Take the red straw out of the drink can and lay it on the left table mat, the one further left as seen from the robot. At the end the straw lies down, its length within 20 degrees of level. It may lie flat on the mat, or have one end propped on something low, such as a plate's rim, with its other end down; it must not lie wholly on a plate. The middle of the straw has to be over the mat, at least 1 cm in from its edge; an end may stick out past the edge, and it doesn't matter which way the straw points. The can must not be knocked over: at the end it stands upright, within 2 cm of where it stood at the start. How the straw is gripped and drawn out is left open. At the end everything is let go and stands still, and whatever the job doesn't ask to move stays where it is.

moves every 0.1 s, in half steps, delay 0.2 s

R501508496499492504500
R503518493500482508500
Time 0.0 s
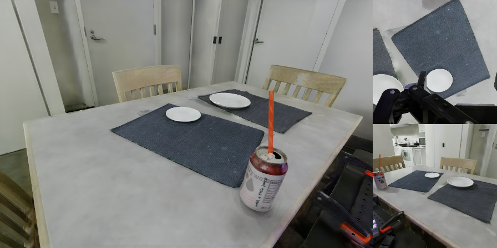C527 R540473358489599503413492452088e642404282

R503532485497468515500
R506544478494456522500
R508552470494446528500
R511556465495440532500
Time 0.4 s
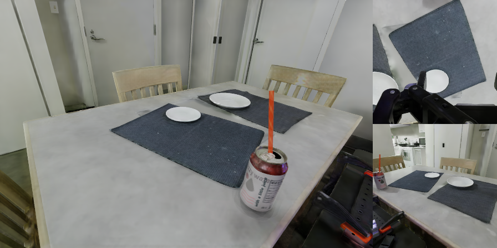C527 R540476358487599502418490444088e643404282

R512558461495438534500
R511558459495436536500
R510556459495436536500
R508556459495434536500
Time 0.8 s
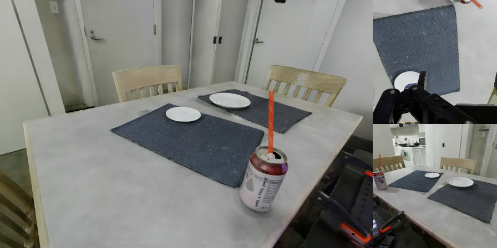C527 R541485355475597492439478424088e649405284

R506556460495434536500
R503556458494434536500
R501556459494436536500
R498556462494436536500
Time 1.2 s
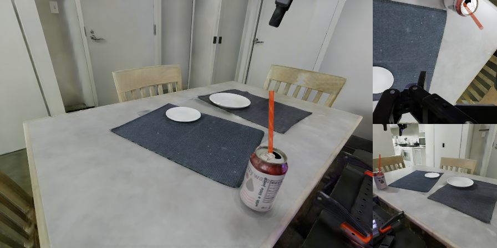C527 R543495350466592479471469410088e654405288

R494556464495436536500
R493558467495436536500
R491560467495436534500
R491560467495436534500
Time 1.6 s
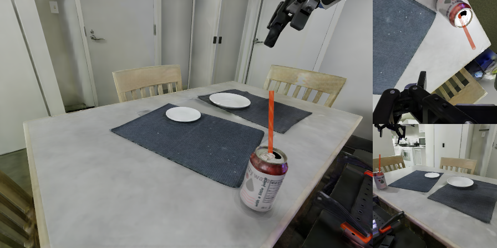C527 R544504344461585464507464407088e655405295

R490558465495434532500
R490556463493434532500
R487550468492438530500
R482542473494444528500
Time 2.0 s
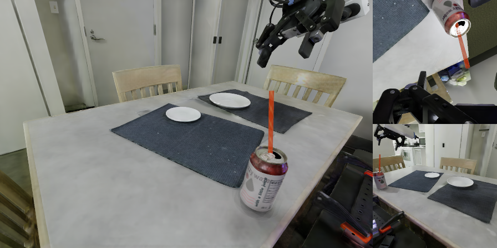C527 R544513338463578450541466416088e649404303

R480532482495454524500
R479524486496460519500
R478514493497470515500
R481508498497478513500
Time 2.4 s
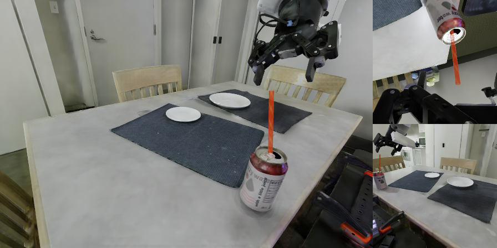C527 R544521332469572439566470431088e639402308

R482500502496486509500
R485494505495492507500
R487490507497496507500
R487488507497498507500
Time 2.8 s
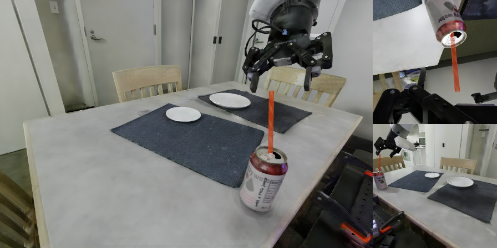C527 R543523330473571435574473439088e632402310

R487488505497500505500
R488488503497500505500
R490490502
R492494502
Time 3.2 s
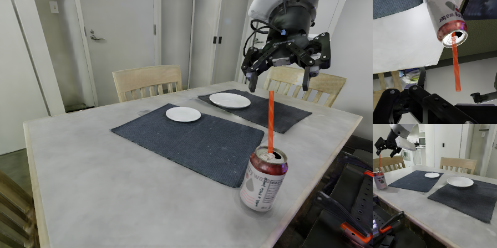C527 R543523331473571435575473439088e631402310

R496498501
hold
hold
hold
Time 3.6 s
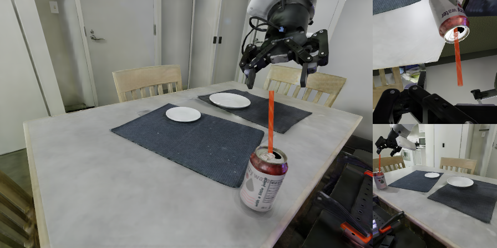C527 R541522331471570434575474440088e631402311

hold
hold
hold
R498516482500500500480
R495530468500500500480
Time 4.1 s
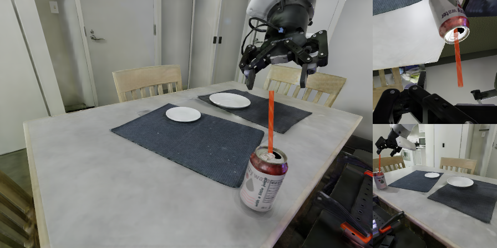C527 R541522331472570434575474440088e630402311

R497532468500500500483
R499540466502500500473
R497542468504500499479
R498540470504502499479
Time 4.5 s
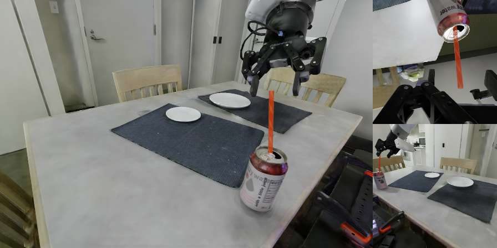C527 R540524328472568433576473441067e629402311

R498536472504502499486
R500530480
R501526484504502499492
R499524486504502499492
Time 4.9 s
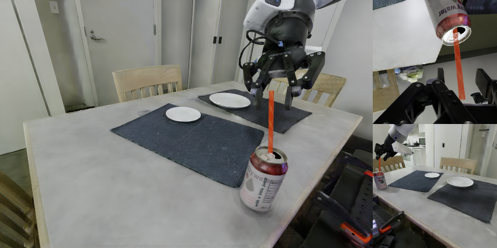C527 R539528324472568432576472441046e626402311

R499524484504500501493
R501524485
R501524485
R501522487
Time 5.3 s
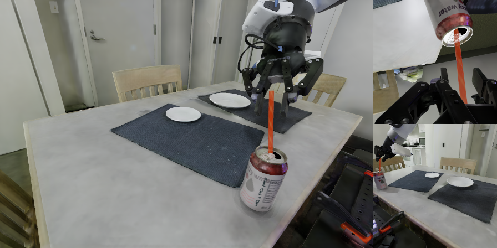C527 R539530322472568432576472441038e624402311

R502518489506502499500
R504516491506502499500
R505514493506502499462
R505512495504502499462
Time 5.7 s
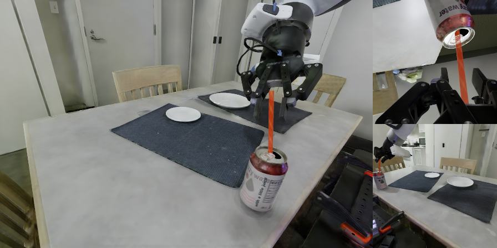C527 R538531321472568432576472441037e623403311

R505510495504502499466
R505510495504502499476
R505508495504502499487
R505506497502502500492
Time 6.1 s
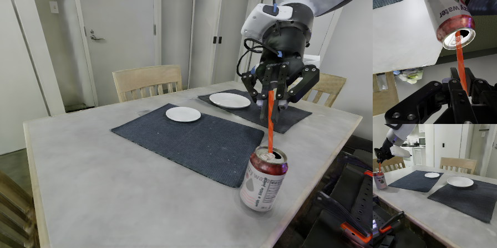C527 R538532321472569433576473441011e623403311

R506506499502502500493
R506504499502502500494
R506504501502502500494
R506504501500500498495
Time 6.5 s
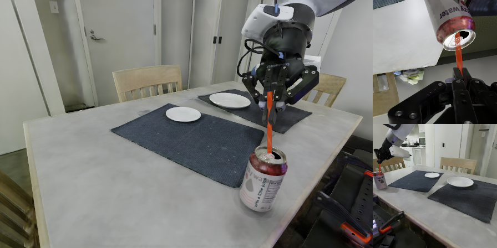C527 R538532320472569433576473441006e623402310

R504504501
R504504501
R504504501
R504504501
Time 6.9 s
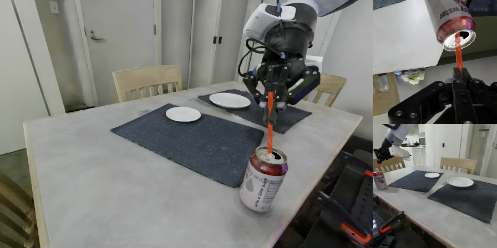C527 R538532320471569434576474440005e624402310

R504504501
R504504499
R504504499
R502502500
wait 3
R500496500
R500488502
R499474504
R497460507
R496438509
R490418512
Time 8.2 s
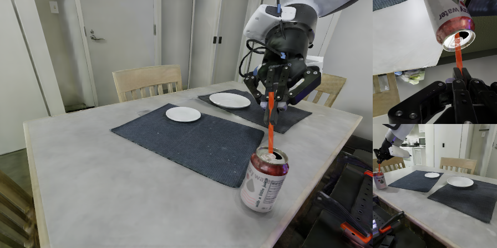C527 R539532320472569434575473440005e624402310

R485398516
R480384519
R480378521501500506495
R480378521501500506495
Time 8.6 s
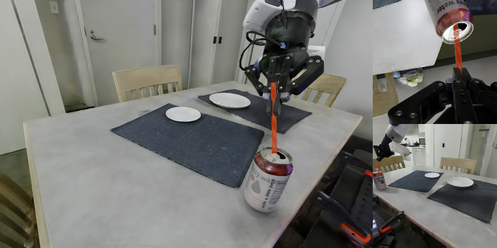C527 R539527321474570434575471440005e628402310

R480380521
R480382521
R482384522
R482384522
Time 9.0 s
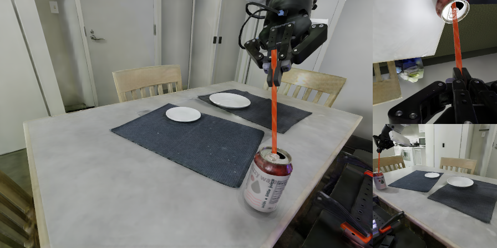C527 R536515324473570434575472440005e636402308

R488408519
R493432514
R498454509
R501464506
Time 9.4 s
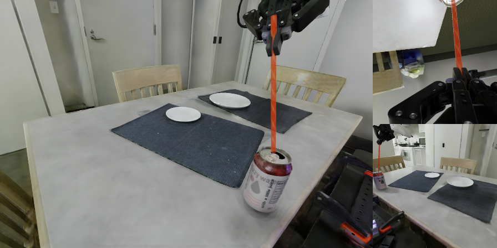C527 R534504326472570434575473440005e639402308

R501466504
R501468504
R501476504
R500486502
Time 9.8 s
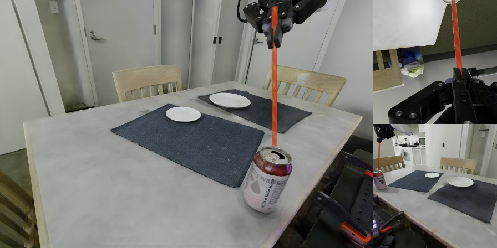C527 R534501326473570434575473440005e641402307

hold
hold
R500506500
R500508500
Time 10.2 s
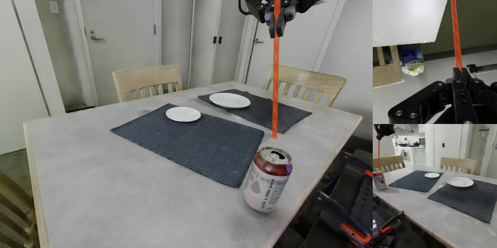C527 R534498327472570434576474440005e643403307

R500508500
R500508500
R500506500
R500506500
R500504500
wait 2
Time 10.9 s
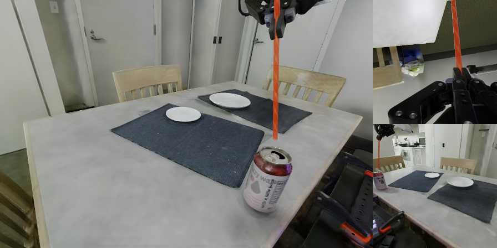C527 R534499327472570434576473440005e642403307

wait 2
R490500512508498498495
R481500527515496495495
R465512548530494487495
R449526566541492481495
R438548573552488474495
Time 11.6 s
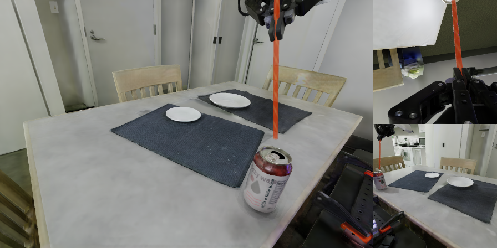C527 R534499328474572436576474440005e641402307

R433568576557486471495
R432586572561486468495
R435596567561486470495
R440602562561488470495
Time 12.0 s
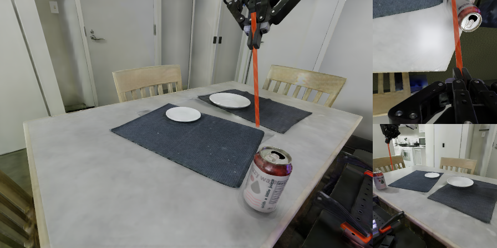C527 R529505338486588454577481439005e632402307

R443602559561488470495
R448604554562488472495
R447604550562488472495
R450606544562486474495
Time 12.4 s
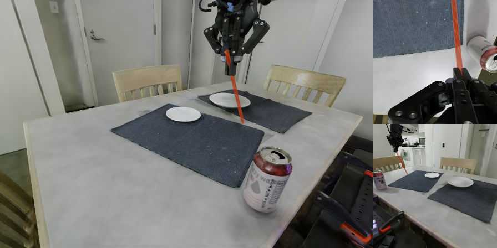C527 R524519346501598479579486440005e619403307

R450608542560486475495
R450610535560486477495
R452612533560488477495
R453614529560488477495
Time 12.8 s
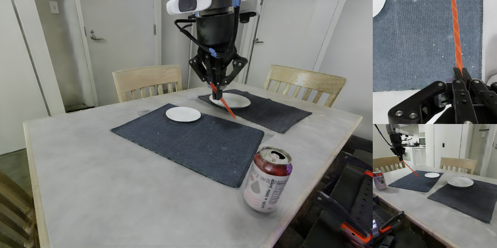C527 R521536354519597515583492444005e601407306

R455616526560486477495
R456610522557488479495
R460602521553488480495
R465590518540492487495
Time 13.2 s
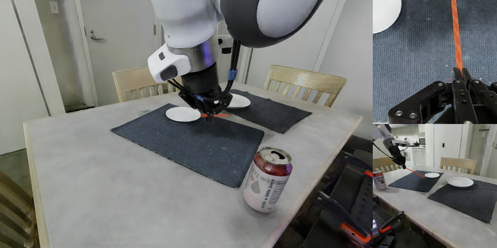C527 R518550357529587540585496448005e586415304

R469582517529496492495
R472566514518498498495
R476552511512500499495
R477534507507500503495
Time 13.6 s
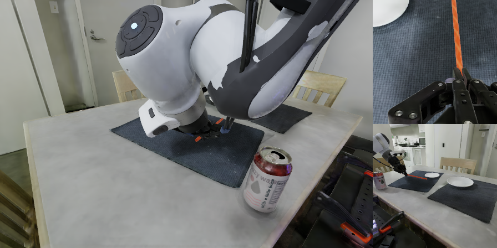C527 R516567359534573559588498453005e570428298

R478524503505500505495
R479514498503500505495
R481508498503500505495
R483506496
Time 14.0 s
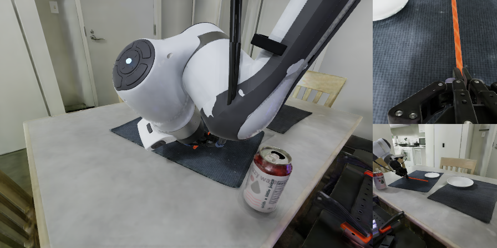C527 R515572361535571561588498453005e565434297

R483506496
R485506495
R485506495
R487506495
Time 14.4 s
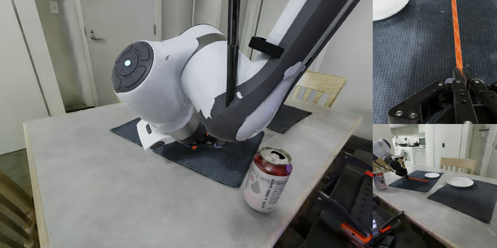C527 R515573361535571562588498453005e565434297

R490504494
R495504495
R497502497
hold
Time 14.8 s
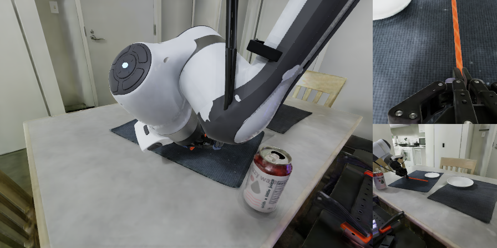C527 R513573360534571562588500452005e564435297

hold
hold
R500498502498500500521
R500498502498500500521
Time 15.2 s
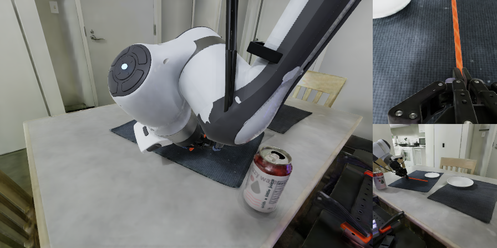C527 R513573360533571562588500453005e564435297

R502498502500500500520
R502498502500500500510
hold
hold
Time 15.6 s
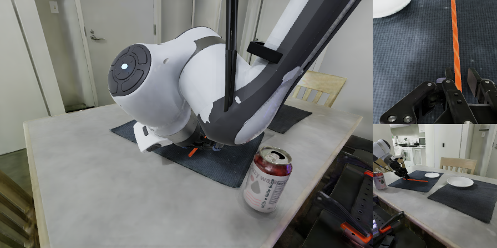C527 R513573360533571562588501453026e564435297

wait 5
R499480496
R498460490
R494418483498500500538
R493380475500500498538
R495366468499500496540
R500366461497498495540
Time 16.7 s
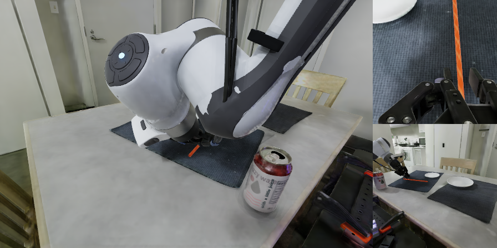C527 R511569361532571563588502452034e566432297

R509408465495498495538
R518450471495498495528
R522482479494498493519
R523498483496498491509
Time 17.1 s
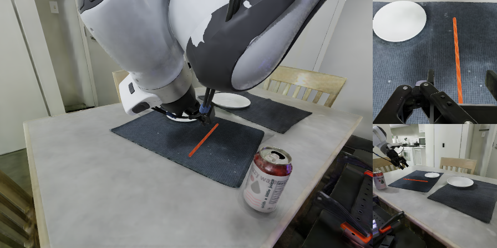C527 R508551358531571563588504452074e574424297

R519502484496498493500
R515500483496498493500
R511498485497498495500
R506496489
